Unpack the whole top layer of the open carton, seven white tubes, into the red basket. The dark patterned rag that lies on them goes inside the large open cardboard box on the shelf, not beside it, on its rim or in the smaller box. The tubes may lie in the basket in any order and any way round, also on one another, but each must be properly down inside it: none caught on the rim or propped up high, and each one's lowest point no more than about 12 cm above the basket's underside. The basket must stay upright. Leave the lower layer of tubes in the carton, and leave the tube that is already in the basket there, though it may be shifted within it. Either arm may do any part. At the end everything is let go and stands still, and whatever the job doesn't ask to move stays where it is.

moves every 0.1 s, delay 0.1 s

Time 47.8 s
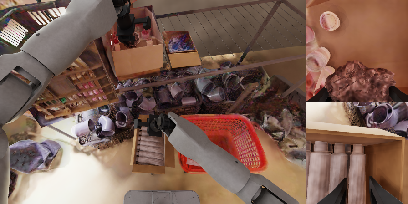C559 R493691327461589524503475597029e590644236 L475618402513597522497523403062e412580298 E500558

R500499503e491504494 L504531498
L503522498
R497500498 L503519498
R501499502 L503512499499501499516
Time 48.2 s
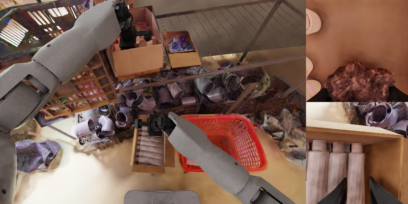C559 R493691327461589524503475597029e589644235 L475627402513597521497522402062e414584297 E500558

R501499503 L503506499499501499516
R501500502 L503503499499501499514
L503502499
L503502499
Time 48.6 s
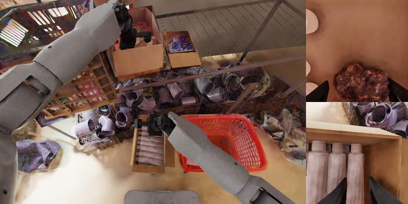C559 R493690327461589525503474597029e589644234 L476628402514597521497522402077e414585297 E500558

L503502499
L502502499
hold
hold
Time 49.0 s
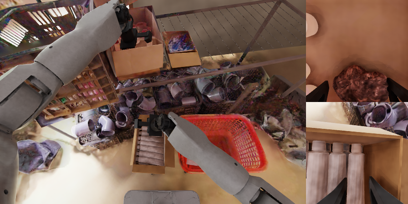C559 R493690327461589525503474597029e588645234 L476629402514597520496521402077e414585297 E500558

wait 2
R497503501500502497500 L500491500
R495507501501504495500 L500481500
R492509501501504495500 L499467500502500500500
R492509502502503496500e482505495 L499454503504499500500
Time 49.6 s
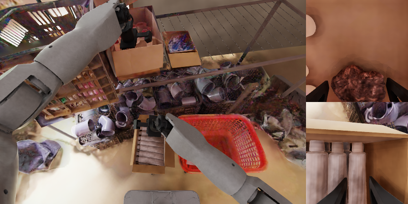C559 R492694326467591526505474596029e585645234 L478625400515597520495521402077e414583298 E500558

R496509506502502497500e482505494 L497447503504499501500
R496510503501501498500 L496445502504499501500
R497512498499500498500 L497446499507499500500
R500513500499501497500 L498447497509499500500
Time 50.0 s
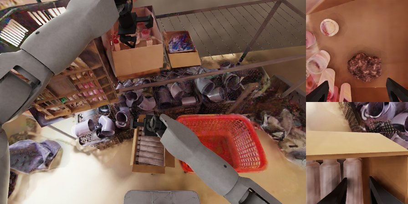C559 R490695329470591529506471596029e580646233 L478605400515596525496526404077e411576299 E500558

R502510502e488503492 L497455495508500500500
R501504501e487504490 L496459495507500500500e483480497
R496501498500500501481 L497470495506499501500e486482497
R497501499501499500481 L495474498505499501500
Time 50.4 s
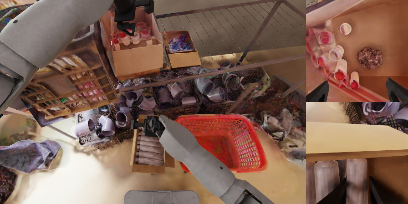C559 R491698329473592529507472596025e577647231 L478591398515593533496534406077e406571298 E500558

R500492500500500500486 L496485501503499500500
R500483500500500500486e496501496 L497494501
R499471499500500500486e496502496 L497497500
R498464500 L497498500
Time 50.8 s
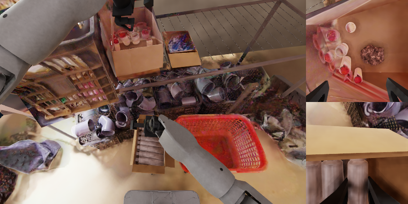C559 R492693329474592529506472596024e577647231 L478587398515592535496536407077e405569298 E500558

R498463498 L497498501
R500464501 L498499501
R501468504e492501498 Le496493500
R501474505e485503493 Le496493500
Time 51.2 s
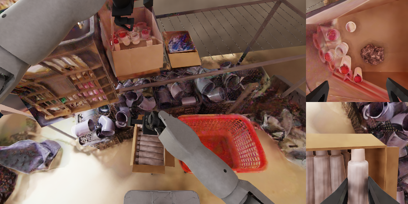C559 R491680328474592528505473596024e576647231 L478587398515592536496537407077e404568298 E500558

R498487501 L498497500
R493499492 L500497501
R498502496
L501503499
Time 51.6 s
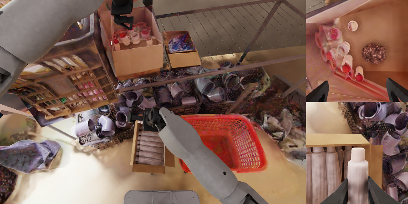C559 R491676328473592530507471596024e574647231 L477586398515592537497537407077e404567298 E500558

hold
hold
hold
hold
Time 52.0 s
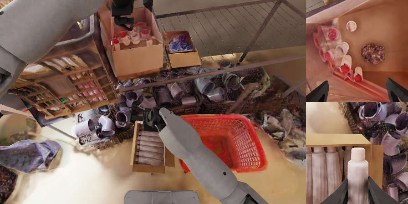C559 R491676328473592529507471596024e575647230 L477587398515592536497537407077e402567297 E500558

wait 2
R510497500 L502500490502500500500
R521493500 L503499480504500500500
R539491500e517502485 L504501467506501500500
R553492501499500499490e523501482 L503504460507500500500
R561498497497500500490 L503505453507500500500
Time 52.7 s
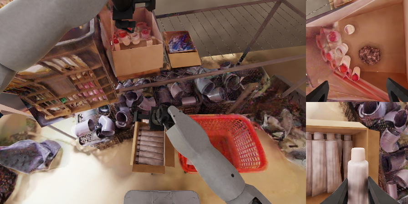C559 R504672329472592529507472596024e581647227 L480584387516588544497545411077e396568292 E500558

R563502495495498500490 L504504452508500501500
R570506499494499499490 L502504452509500501500
R571507501494499499490 L500506452509500500500e478519471
R568507501493499499490 L492511452508500500500e477523465
